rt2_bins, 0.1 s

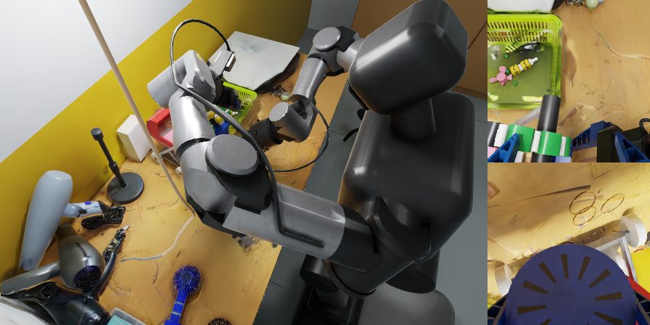R 468 -57 91, 73 17 -66, 12 92 38, 84. L 459 -95 282, 2 -69 -72, -100 -3 0, 69. Camera 118 469 866, 27 -53 -81, -89 -45 0

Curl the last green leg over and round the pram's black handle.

0 128 128 128 128 128 128 146 132 128 125 128 127 127 81
